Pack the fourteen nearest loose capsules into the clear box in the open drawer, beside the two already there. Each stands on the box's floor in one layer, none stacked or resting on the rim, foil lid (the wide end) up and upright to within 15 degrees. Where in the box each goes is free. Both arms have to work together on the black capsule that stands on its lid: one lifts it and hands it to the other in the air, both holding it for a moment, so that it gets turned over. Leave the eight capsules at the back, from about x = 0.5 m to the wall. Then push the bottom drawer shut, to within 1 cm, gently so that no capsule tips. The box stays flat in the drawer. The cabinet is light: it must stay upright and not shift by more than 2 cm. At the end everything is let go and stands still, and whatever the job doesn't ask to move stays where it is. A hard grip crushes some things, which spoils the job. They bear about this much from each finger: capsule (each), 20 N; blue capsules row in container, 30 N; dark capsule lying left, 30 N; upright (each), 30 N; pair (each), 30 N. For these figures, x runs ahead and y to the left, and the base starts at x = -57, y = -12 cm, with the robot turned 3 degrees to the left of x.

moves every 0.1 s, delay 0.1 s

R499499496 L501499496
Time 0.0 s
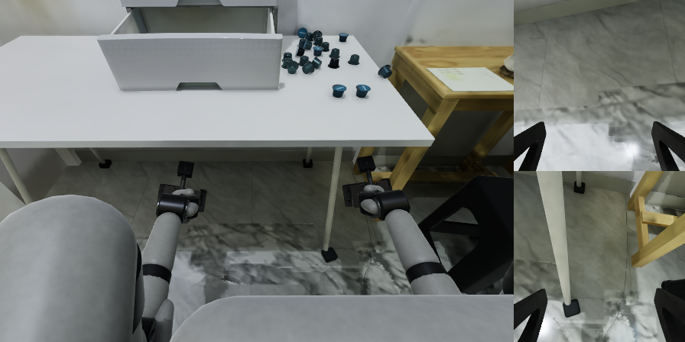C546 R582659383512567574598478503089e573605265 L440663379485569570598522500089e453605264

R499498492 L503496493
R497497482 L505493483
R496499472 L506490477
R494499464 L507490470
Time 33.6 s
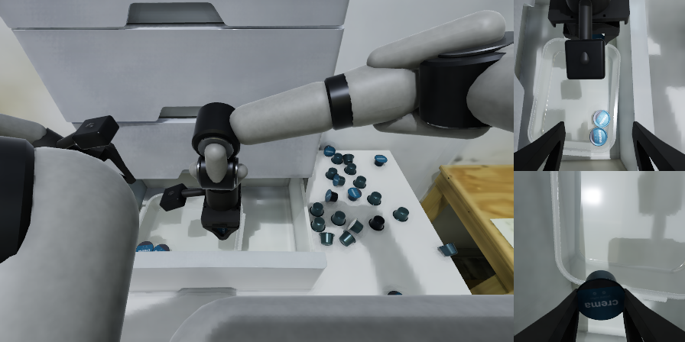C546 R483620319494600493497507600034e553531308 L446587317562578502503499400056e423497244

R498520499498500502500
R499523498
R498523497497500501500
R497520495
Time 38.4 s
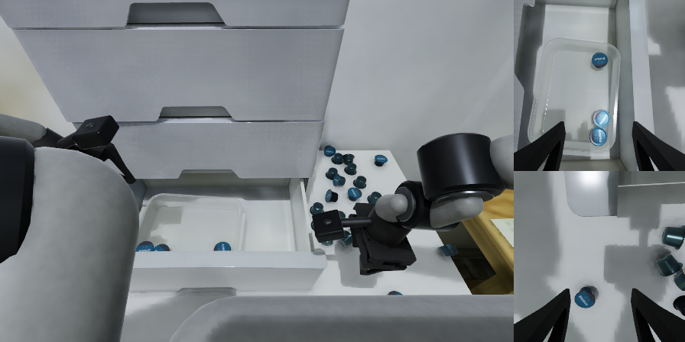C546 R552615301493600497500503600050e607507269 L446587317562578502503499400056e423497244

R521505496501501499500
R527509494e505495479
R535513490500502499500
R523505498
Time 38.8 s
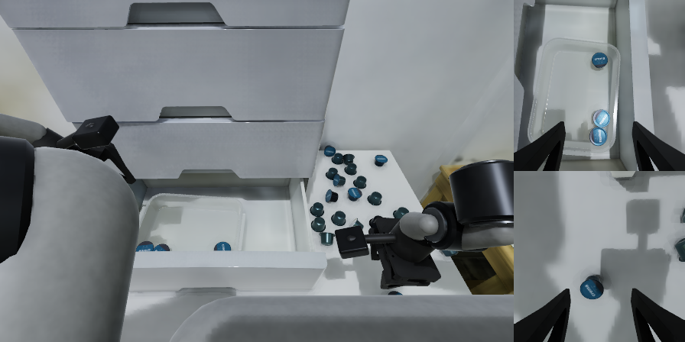C546 R561619298493600498500502600050e609507262 L446587317562578502503499400056e423497244

R521508497501502500500
R525513495
R529515493
R520514496501502500500e509510489
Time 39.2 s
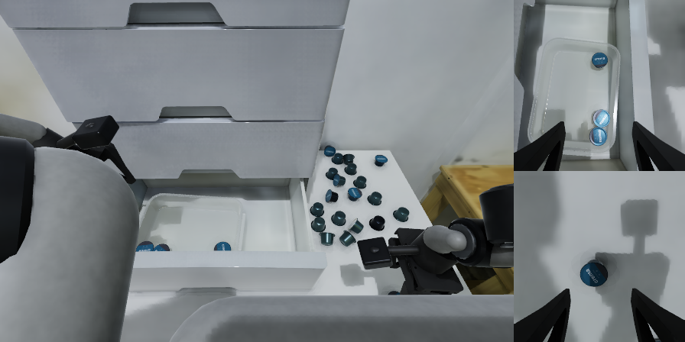C546 R570625296493600499501501600050e611508257 L446587317562578502503499400056e423497244

R514514497e510512494
R511514494
R507510497
R506507502
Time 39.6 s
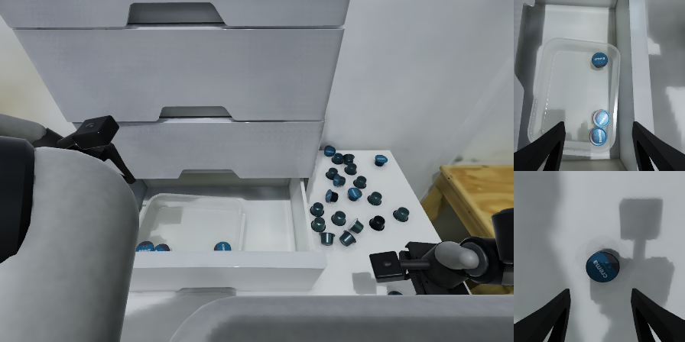C546 R575631293493600499502501600050e614511256 L446587317562578502503499400056e423497244

R502507502
R501506503e505509502
R500505504e506509501
R502505498
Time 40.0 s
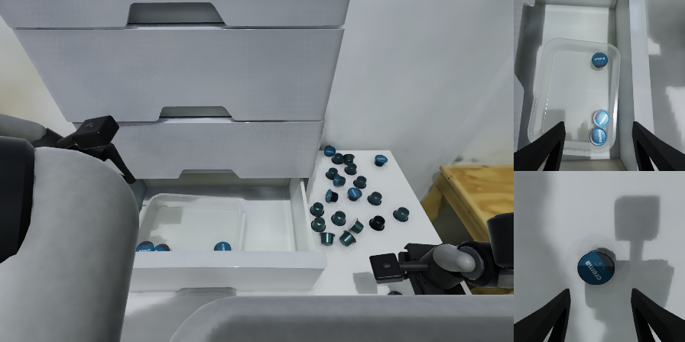C546 R576633296493600502502498600050e614514257 L446587317562578502503499400056e423497244

R500505495
R501504499
R501502501
R502500502
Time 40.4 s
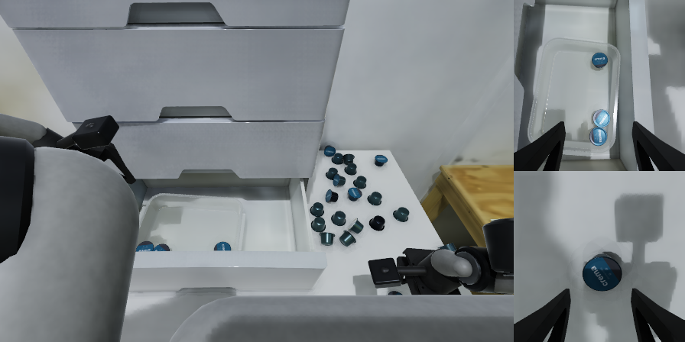C546 R575636293493600499502501600050e615516258 L446587317562578502503499400056e423497244

R502498503
R502498503
R501498503
R501498503
R501498503
R501499502
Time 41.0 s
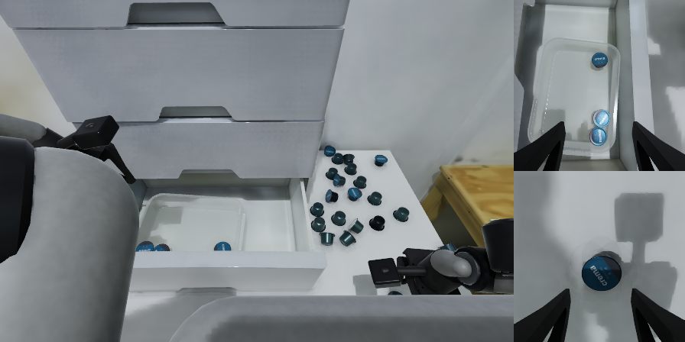C546 R575636294493600500502500600050e615516258 L446587317562578502503499400056e423497244

hold
hold
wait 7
R499501500
R498503500
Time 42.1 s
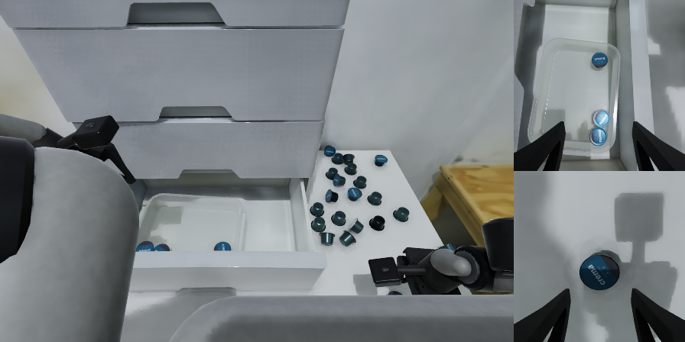C546 R575636294493600500502500600050e615516259 L446587317562578502503499400056e423497244

R498507500
R499510500
R499508499
R499506498
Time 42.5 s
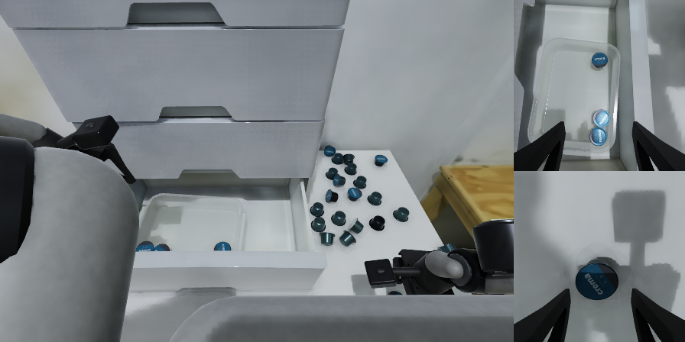C546 R575639294493600500502500600050e615519262 L446587317562578502503499400056e423497244

R500505500
R500506500e503508502
R500505499e503508501
R501505495
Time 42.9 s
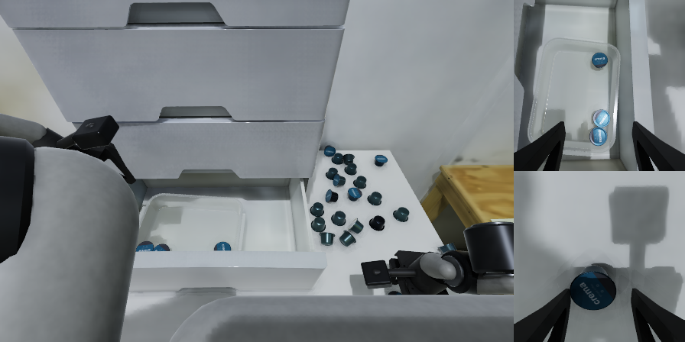C546 R574642296493600501502499600050e615521264 L446587317562578502503499400056e423497244

R500504495
R500502497500500499495
R501500499500500499495
R500499499500499500495
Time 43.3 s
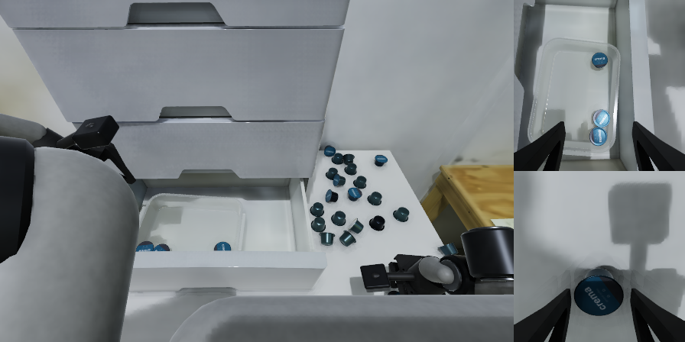C546 R574643294494600500503500600046e616523264 L446587317562578502503499400056e423497244

R499499499500499500495
R499500499500499500495
R499500499500499500495
R500499499500500500495
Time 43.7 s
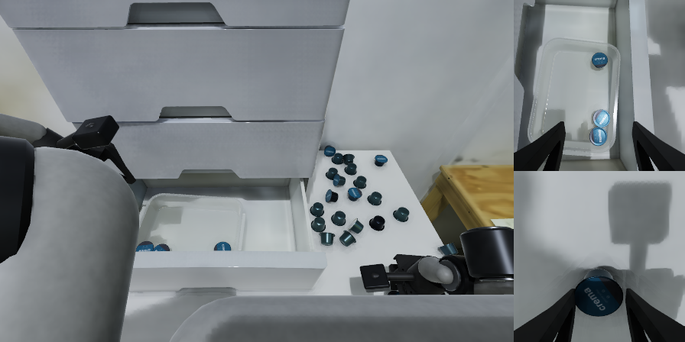C546 R574643294494600500503500600040e616523264 L446587317562578502503499400056e423497244

R500499499500500500495
R500499499500500500495
R500499500500500500495
R500499500500500500495
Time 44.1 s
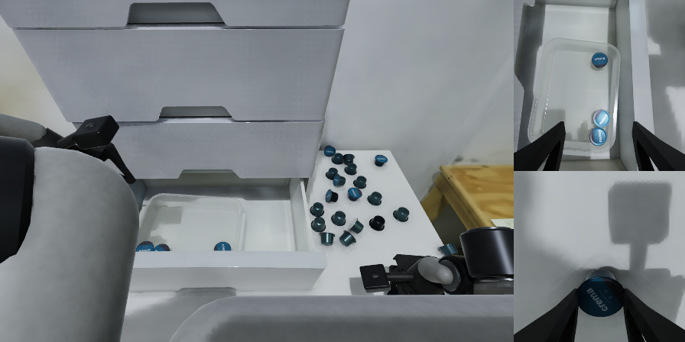C546 R574643294494600500503500600036e616523264 L446587317562578502503499400056e423497244

R500499500500500500508
R500495500
R500491500
R501481500
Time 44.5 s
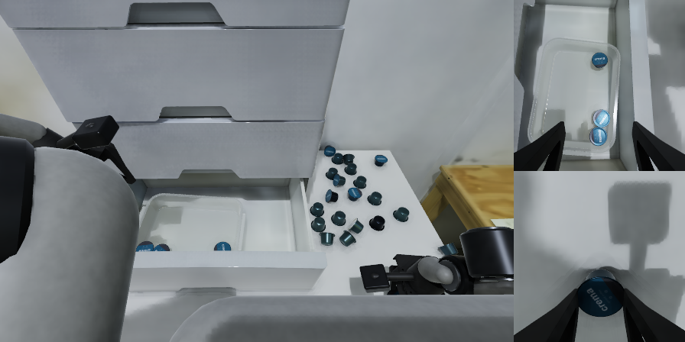C546 R574642295494600501502499600036e616521262 L446587317562578502503499400056e423497244

R502472499
R501463501
R498457504500499500500
R489456507
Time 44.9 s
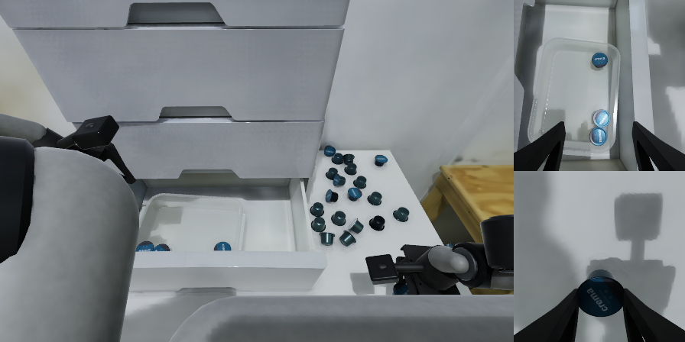C546 R573630295493600500501500600036e615515256 L446587317562578502503499400056e423497244

R482459510
R469463513
R462465519
R460473515
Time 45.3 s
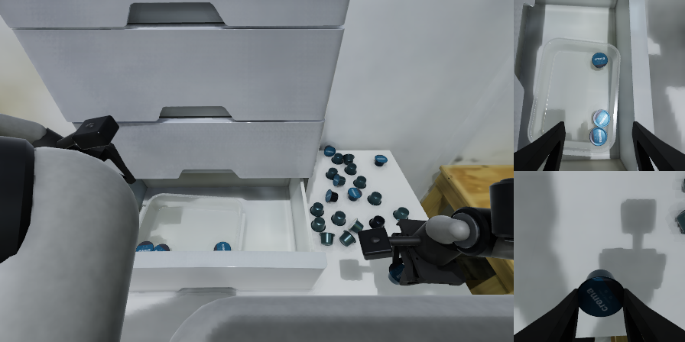C546 R565617299494600501503499600036e614510253 L446587317562578502503499400056e423497244

R465480510
R469482510
R478488506e489492520
R477488505e486491521
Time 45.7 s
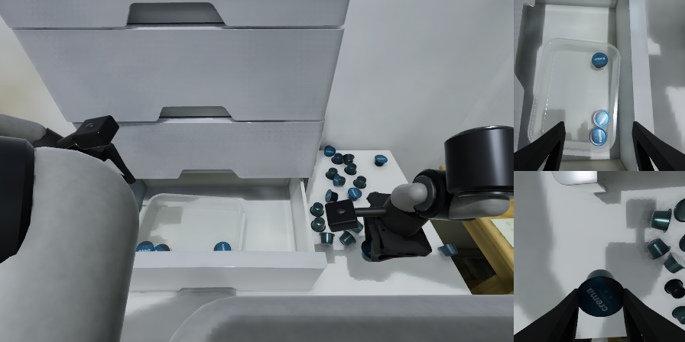C546 R550608304493600500501500600036e611510266 L446587317562578502503499400056e423497244

R475484512
R469480517
R480489508
R479494506
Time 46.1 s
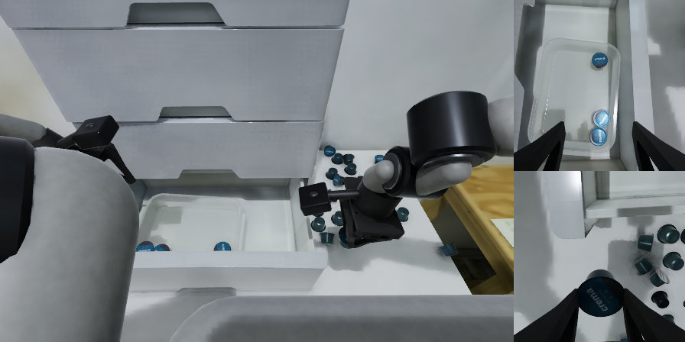C546 R541603308493600501501499600036e606509274 L446587317562578502503499400056e423497244

R474492510e480498527
R464489513500498500500e474497531
R464492513
R464496513
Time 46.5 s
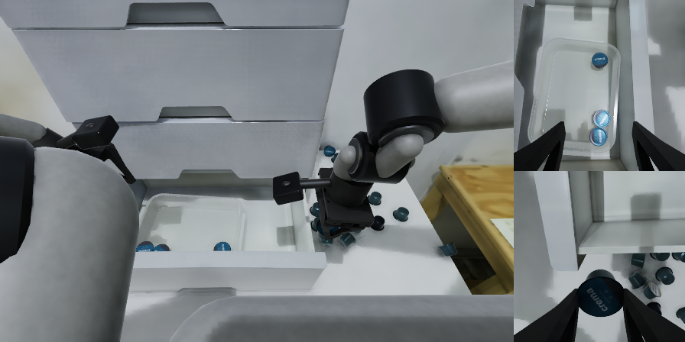C546 R529600313494600501501499600036e597511286 L446587317562578502503499400056e423497244

R464500510
R476500504
R476500505500498501500
R472501509
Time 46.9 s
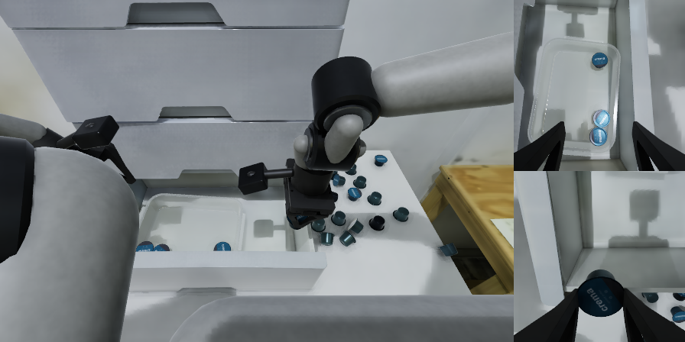C546 R519601316494600501500499600036e588515296 L446587317562578502503499400056e423497244

R463501511
R474501504
R475501504e474498511
R471502508499499499500e469497511
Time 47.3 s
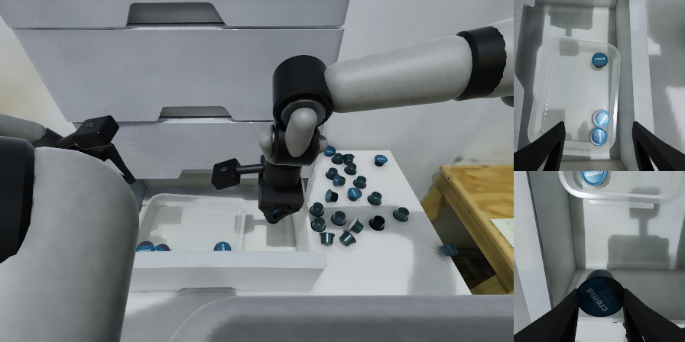C546 R507602320493600500500500600036e578518302 L446587317562578502503499400056e423497244

R463501512
R474500504
R477503503
R472507508
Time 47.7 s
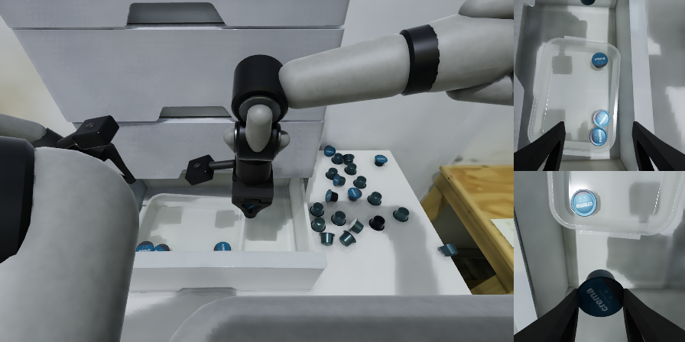C546 R497604324495600502498498600036e567519305 L446587317562578502503499400056e423497244

R470507507e470502505
R475512503e475503504
R482516503
R487518502
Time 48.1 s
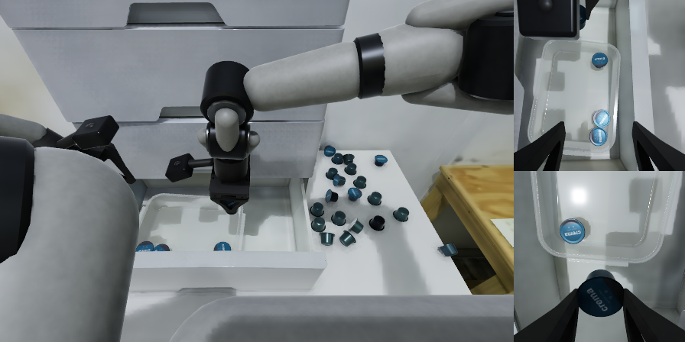C546 R487608328494600503499497600036e558522307 L446587317562578502503499400056e423497244

R492510498
R496509498
R498511499
R499512499
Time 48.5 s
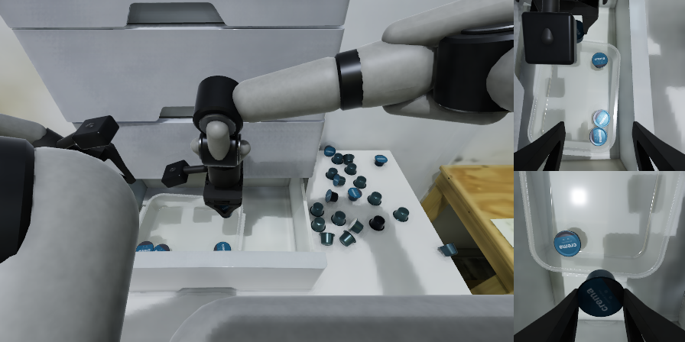C546 R485613329494600502498498600036e555526308 L446587317562578502503499400056e423497244

R498509499
R498507499
R499506498
R499506499
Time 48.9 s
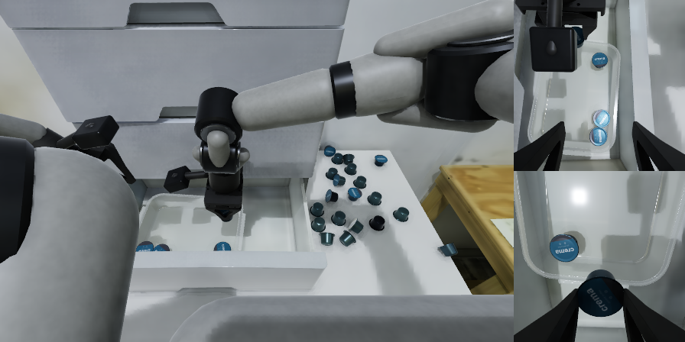C546 R484616329494600501498499600036e554528308 L446587317562578502503499400056e423497244

R500506500
R500506499
R500503498
R499501498
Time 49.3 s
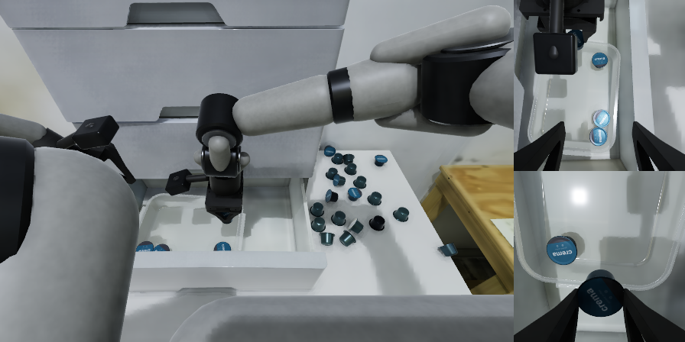C546 R484618329494600501498498600036e553529308 L446587317562578502503499400056e423497244

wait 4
R500502499
R500505499
R499513499
R498518500
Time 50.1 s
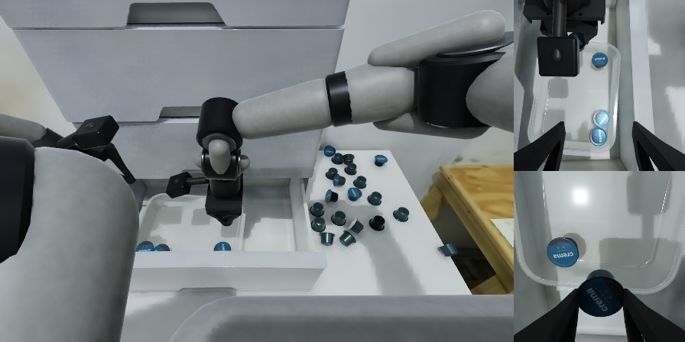C546 R484621329494600501498499600036e553531308 L446587317562578502503499400056e423497244

R498521499
R498520500
R498518500
R499515500
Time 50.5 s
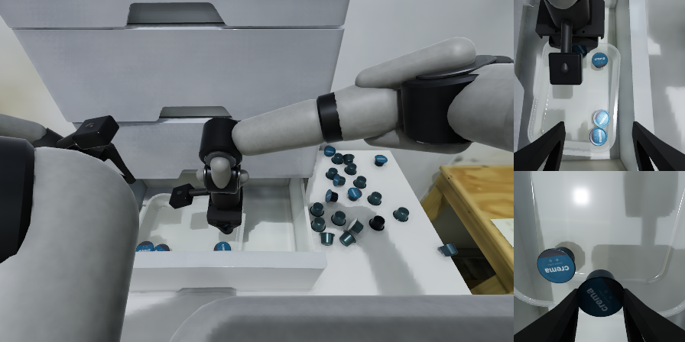C546 R484630328494600500498500600036e551536309 L446587317562578502503499400056e423497244

R499511501
R499510501
R499506501
R499504500
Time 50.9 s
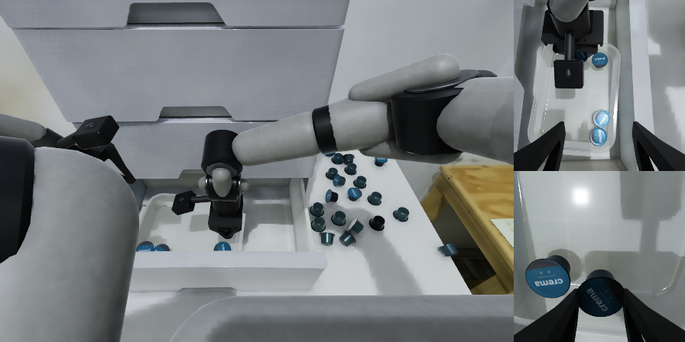C546 R483635328494600500498500600036e550539309 L446587317562578502503499400056e423497244

R499501501500499500514
hold
hold
R500499500500500500495
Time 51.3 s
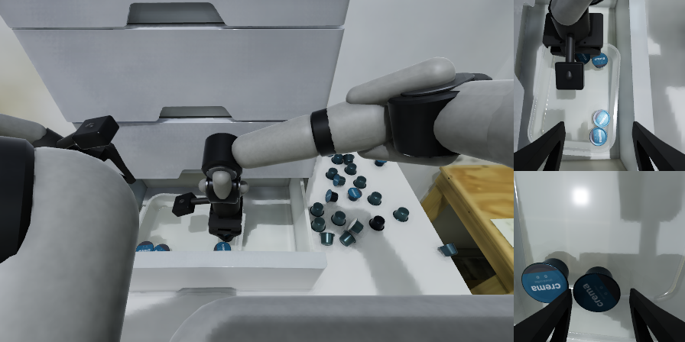C546 R483635329494600500498500600048e550540309 L446587317562578502503499400056e423497244

R500499499
R500498500
R500494499
R500491499
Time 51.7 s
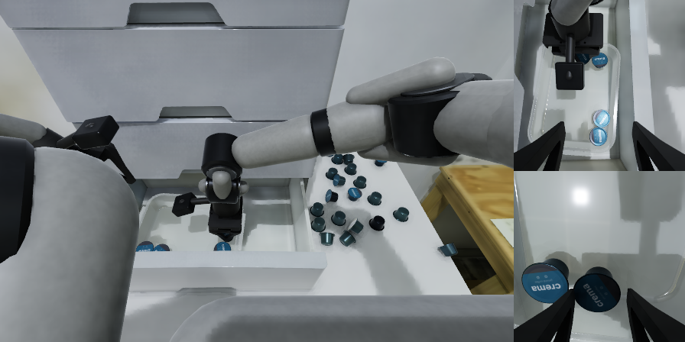C546 R483635329494600500498499600043e550539309 L446587317562578502503499400056e423497244

R501480499
R502472498
R501461500e511483501
R501455499e512480500
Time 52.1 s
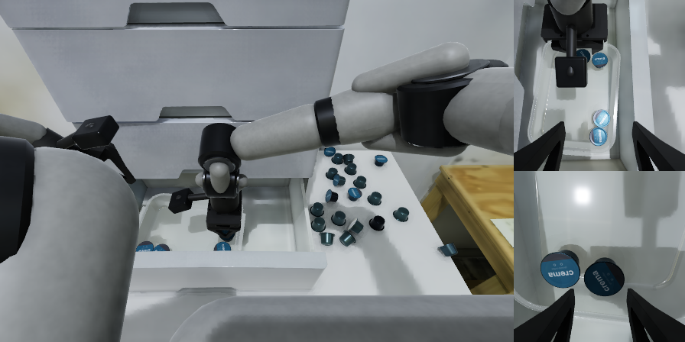C546 R483626327494600500497500600043e552534308 L446587317562578502503499400056e423497244

R503453498
R505452498
R512457497501502500500
R519463496
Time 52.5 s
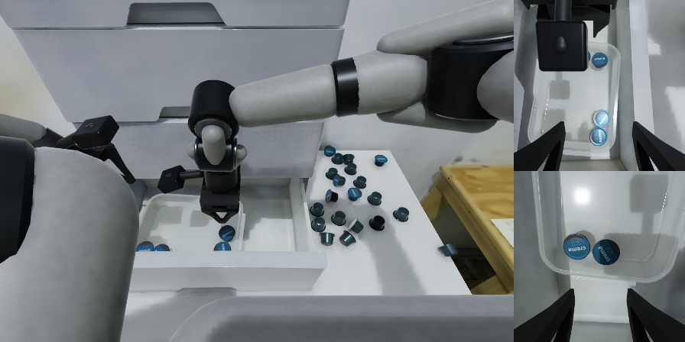C546 R484610325494600500497500600043e556526308 L446587317562578502503499400056e423497244

R530475499e526470490
R535481500e529470487
R531487499
R531493497499501500505
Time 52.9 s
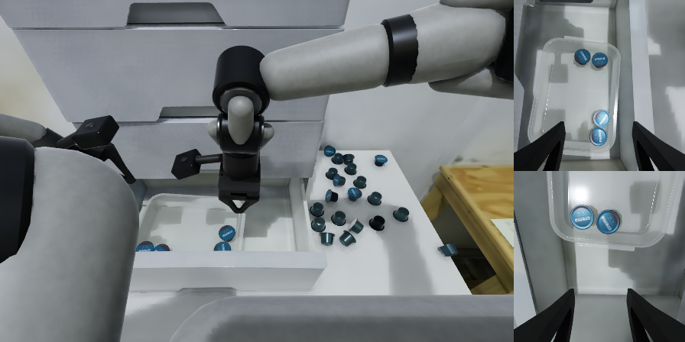C546 R495600324494600501498499600043e567516304 L446587317562578502503499400056e423497244

R534495496499501500505
R540496498
R526496500
R525496499
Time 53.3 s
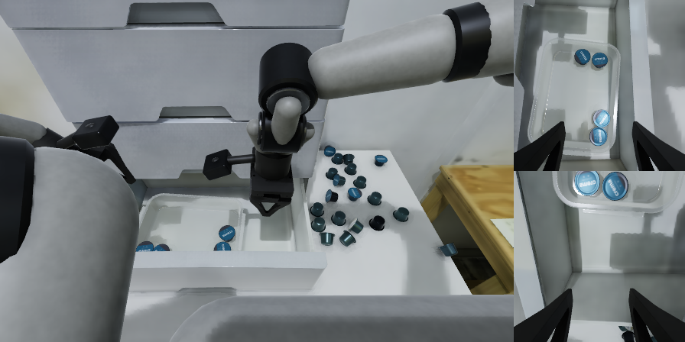C546 R507600323494600500499500600046e576513300 L446587317562578502503499400056e423497244

R530495496
R540495496
R527495500
R525495499
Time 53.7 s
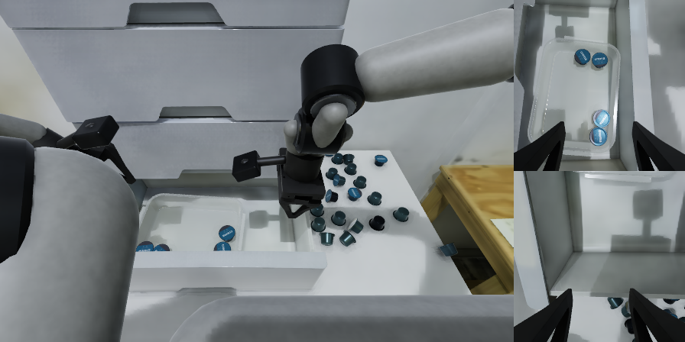C546 R520599322494600500500500600046e587508292 L446587317562578502503499400056e423497244

R530495496
R539495496
R525494500
R524494498501501500505
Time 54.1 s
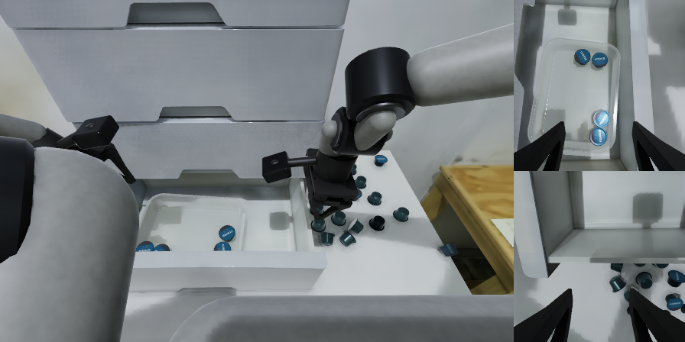C546 R530599320494600500499500600046e594505285 L446587317562578502503499400056e423497244

R529495496501500501505
R539495496e523493466
R525495499
R523498500
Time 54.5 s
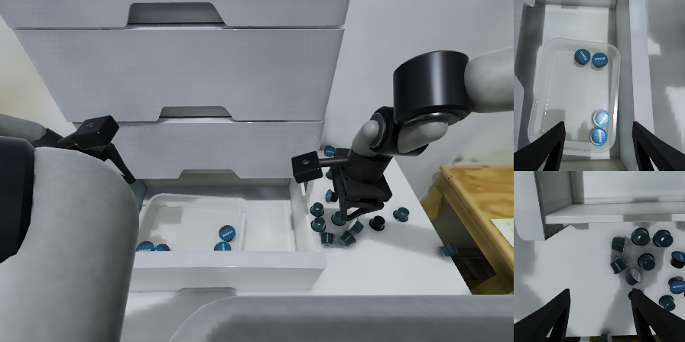C546 R543598320494600501500499600050e601502274 L446587317562578501503499400056e423497244

R529500502
R533499505
R528503514
R526508520
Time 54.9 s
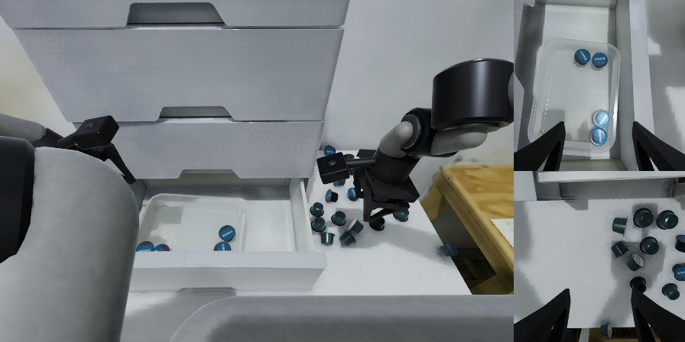C546 R552599322493600501498499600050e604502268 L446587317562578502503499400056e423497244

R522509517
R517512517499502500500
R512515524
R512518529
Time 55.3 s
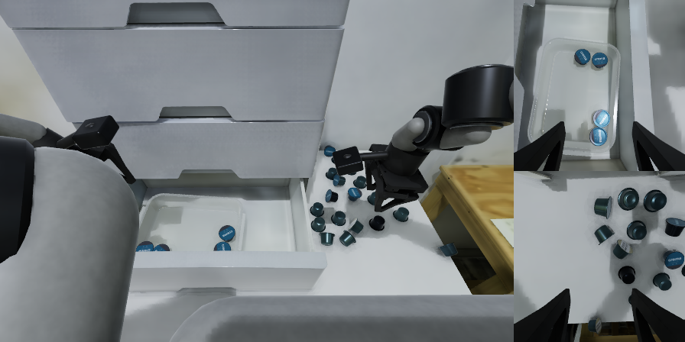C546 R561604331494600501501499600050e605505270 L446587317562578502503499400056e423497244

R503509517
R503509517
R506512525500501500500
R510516532
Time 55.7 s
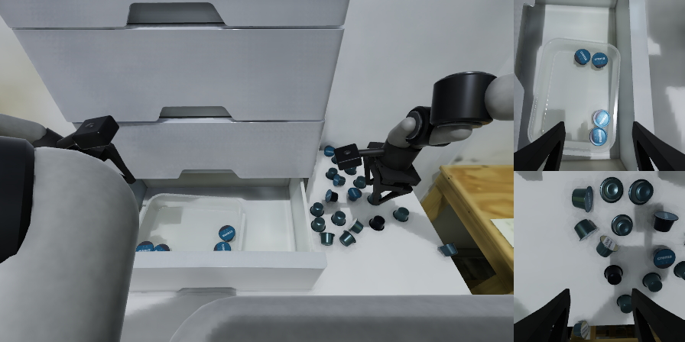C546 R564609341494600501502499600050e604509277 L446587317562578502503499400056e423497244

R504511517
R503511517
R506513525
R510516532
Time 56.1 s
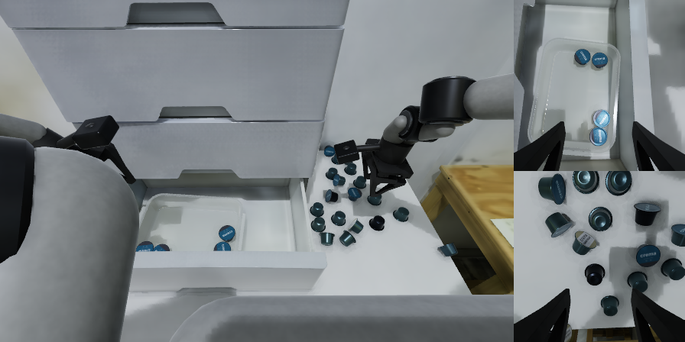C546 R567614348494600501502499600050e602514282 L446587317562578502503499400056e423497244

R505511517e499516511
R502513516e499517511
R505518521
R509519522
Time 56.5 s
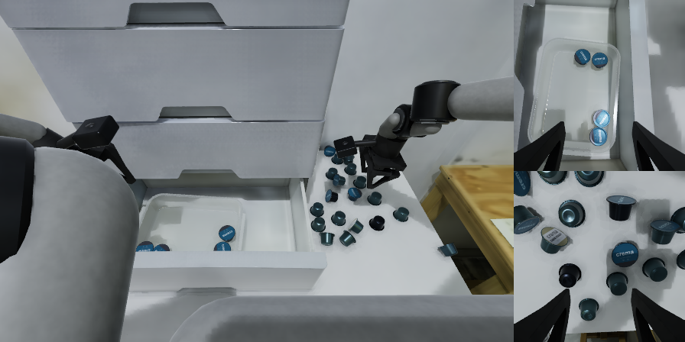C546 R571621360495600502502499600050e600521289 L446587317562578502503499400056e423497244

R503519515499501501500
R499517512
R499516509
R499512507
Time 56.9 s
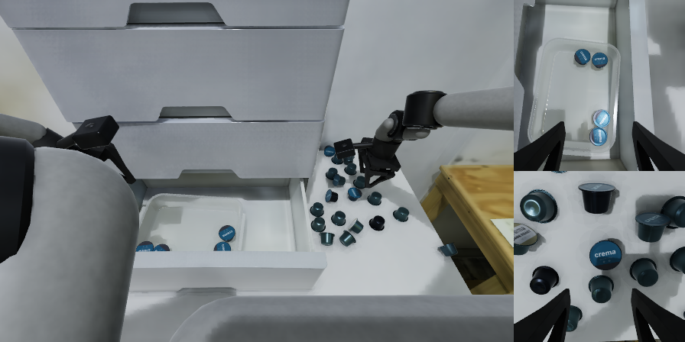C546 R572628365495600501502499600050e598528293 L446587317562578502503499400056e423497244

R498509505
R498507503
R498507502
R498506503
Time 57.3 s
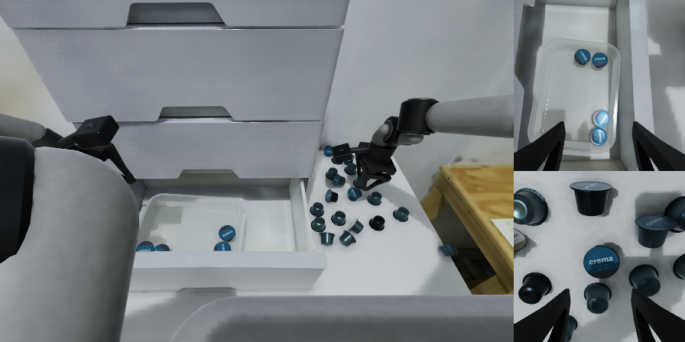C546 R572632365494600500502500600050e596531295 L446587317562578502503499400056e423497244

R498505503
R498505503
R499505504
R499502504
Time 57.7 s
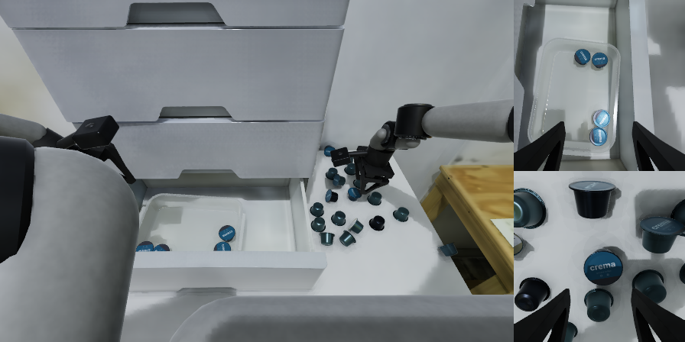C546 R572635365494600499502501600050e596533295 L446587317562578502503499400056e423497244

R498499504
R498497504
R499497504
R499498502
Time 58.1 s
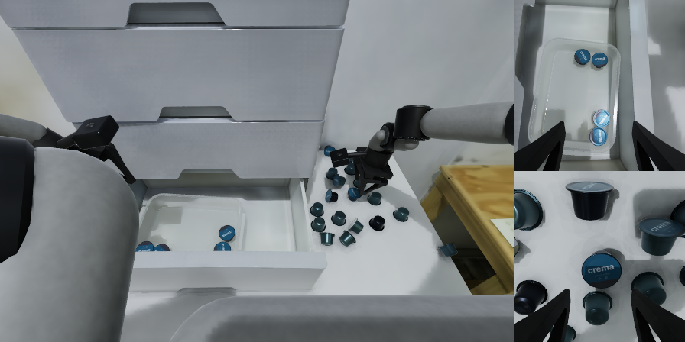C546 R572636366494600500502500600050e596533296 L446587317562578502503499400056e423497244

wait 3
R499501500
R498503500
R497508500
R498510500
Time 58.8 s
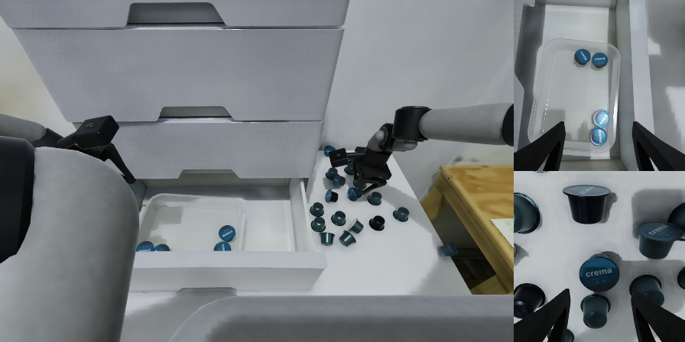C546 R571637366494600501502499600050e595534296 L446587317562578502503499400056e423497244

R499508500
R499506500
R499505501
R499506500
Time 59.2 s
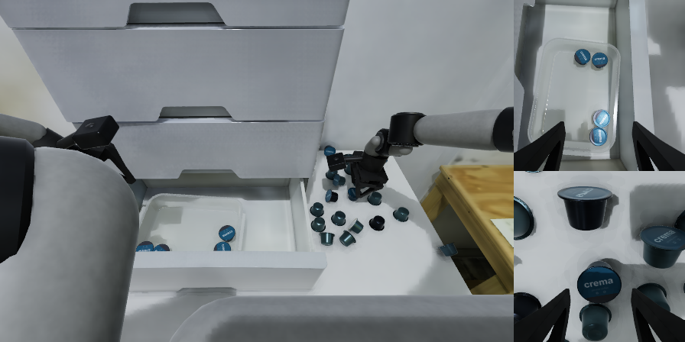C546 R570640366494600501502499600050e595537297 L446587317562578502503499400056e423497244

R499506500
R499505500
R499503501
R500502500500500500495
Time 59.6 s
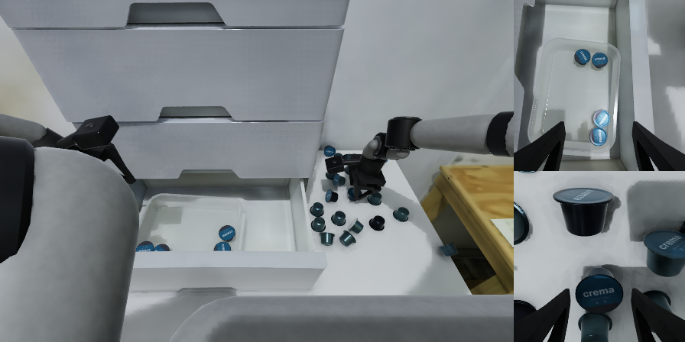C546 R570643366494600500502500600050e594538297 L446587317562578502503499400056e423497244

R500500500500500500495
R500499501500500500495
R500499501500500500495
R500499500500500500495
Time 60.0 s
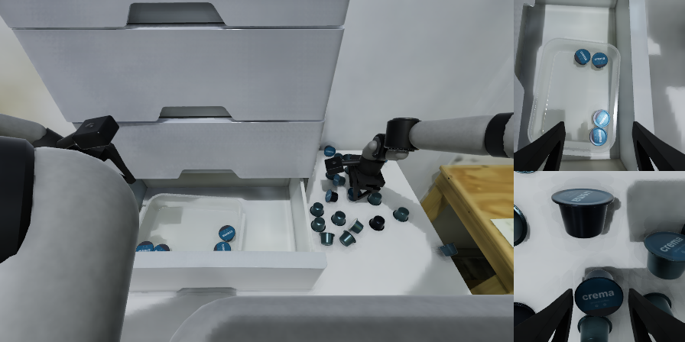C546 R570643366494600501502500600044e594539298 L446587317562578502503499400056e423497244

R501500499500500500495
R501500499500500500495
R500500499500500500495
R501499500500500500495
